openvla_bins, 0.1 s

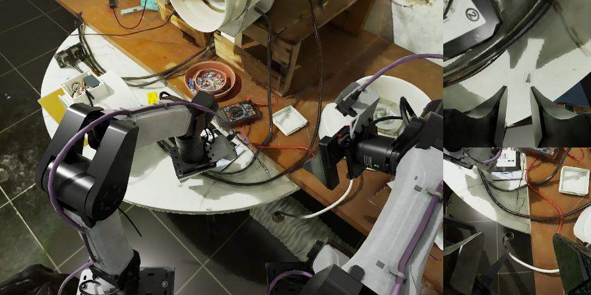R 200 9 583, -58 -25 77, 74 -55 38, 87. L -102 71 787, 4 52 85, 29 81 -51, 27. Camera 697, 0 -56 -83

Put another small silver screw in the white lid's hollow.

128 128 128 128 128 128 255 128 128 128 129 129 128 83
